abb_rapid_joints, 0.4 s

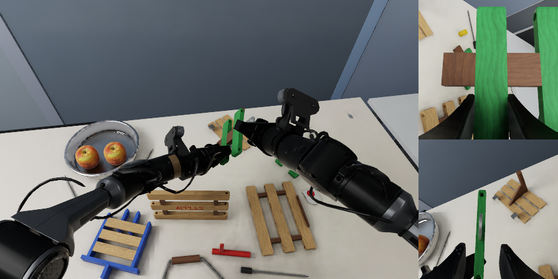R joints 37 80 -70 -29 40 70, 388 -137 306, 82 21 -54, -10 -87 -48, 28. L joints -23 116 -73 63 -35 -113, 419 -70 195, 47 -84 -28, -25 -43 87, 29. Camera 0 7 746, 65 -7 -76, -10 -99 0
T_ROB_R: MoveAbsJ [37.4,79.8,-70.1,-28.7,39.7,69.5], vmax, fine, tool0;
T_ROB_R: g_MoveTo 28.0;
T_ROB_L: MoveAbsJ [-22.8,115.5,-72.5,62.7,-35.2,-113.2], vmax, fine, tool0;
T_ROB_L: g_MoveTo 28.5;

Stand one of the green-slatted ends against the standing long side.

T_ROB_R: MoveAbsJ [37.5,80.5,-71.0,-28.7,40.1,70.2], vmax, fine, tool0;
T_ROB_R: g_MoveTo 26.9;
T_ROB_L: MoveAbsJ [-22.9,115.4,-72.5,62.7,-35.5,-113.2], vmax, fine, tool0;
T_ROB_L: g_MoveTo 16.4;
